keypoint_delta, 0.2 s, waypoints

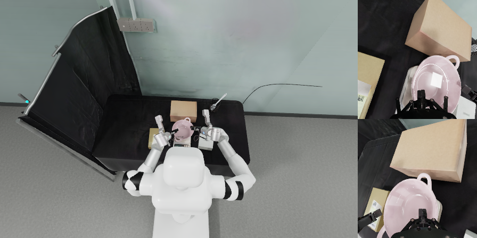R 109 1251 627, -54 66 52, 83 49 24, 0. L -28 1255 591, 28 75 60, 84 -49 22, 0. Camera 1377, 1 87 49, 100 -1 0

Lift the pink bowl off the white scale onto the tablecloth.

R508499506473486492534520509 L496499503529483506469518490
